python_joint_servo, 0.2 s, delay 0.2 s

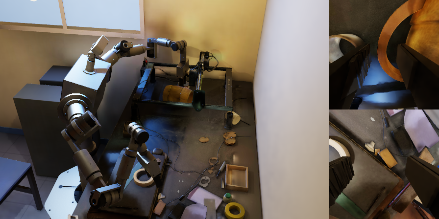R joints 144 -37 -66 -113 69 139 2, 355 -450 164, 26 3 -96, 58 -81 13, 72. L joints 26 24 -58 -93 -81 99 -28, 425 520 104, 1 0 -100, -24 -97 0, 38. Camera 510 -1498 1265, -9 82 -56, 99 10 0
right.servo_j([2.519, -0.654, -1.156, -1.972, 1.199, 2.422, 0.035])
right.gripper.move(0.072)
left.servo_j([0.458, 0.416, -1.007, -1.631, -1.420, 1.727, -0.486])
left.gripper.move(0.038)

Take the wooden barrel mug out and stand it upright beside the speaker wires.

right.servo_j([2.535, -0.655, -1.165, -1.966, 1.201, 2.429, 0.039])
left.servo_j([0.524, 0.423, -0.998, -1.632, -1.395, 1.660, -0.484])
